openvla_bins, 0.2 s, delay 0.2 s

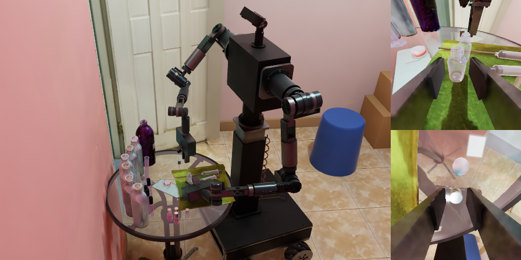R -50 149 2051, -1 83 56, -42 -51 75, 28. L -22 255 1887, -39 -15 91, 91 -25 35, 33. Camera 1303, 0 -83 -56

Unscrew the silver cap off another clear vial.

128 120 122 128 128 128 84 130 124 115 128 128 128 100
